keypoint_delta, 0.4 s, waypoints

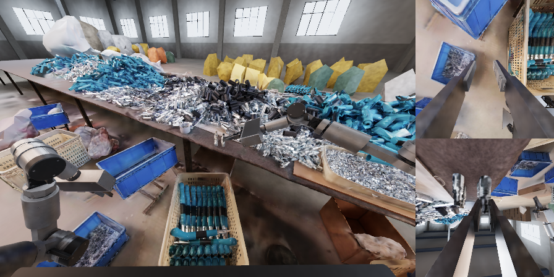R 91 385 568, -82 50 29, -33 0 -94, 11. L -398 495 333, 0 96 28, 100 0 0, 27. Base. Camera 441, 0 56 83, 100 -1 0

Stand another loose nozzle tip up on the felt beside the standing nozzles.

R500511500497500490504500509 L500500500505500500496500500 B500500500
